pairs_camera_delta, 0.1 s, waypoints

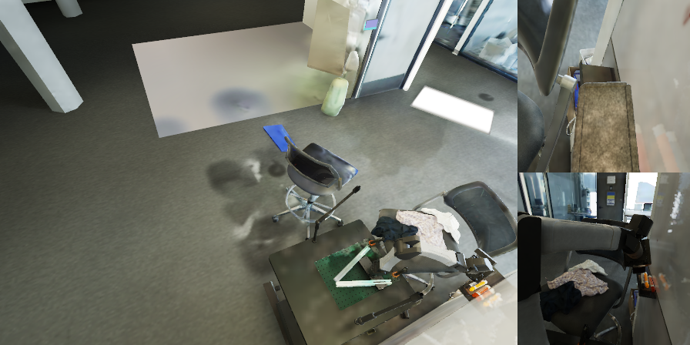R 1164 551 1373, 84 24 48, 29 54 -79, 49. Camera 1658, 0 -65 -76

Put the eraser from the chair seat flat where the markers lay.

position x=+87 y=+11 z=+4 rotation rx=-0.5 ry=-1.7 rz=-0.3 grip=-14
